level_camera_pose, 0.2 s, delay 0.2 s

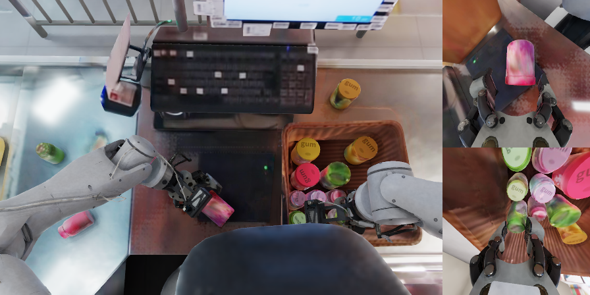R 304 826 59, 0 100 -9, -2 9 100, 37. L -36 914 106, 70 64 -31, -60 30 -74, 87. Camera 964, 0 96 27, 100 0 0
R576707265500600491498509600037 L491728276570564469440530426087

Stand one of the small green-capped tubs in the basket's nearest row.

R576718264500599490498510599016 L492733275570564468439529426087
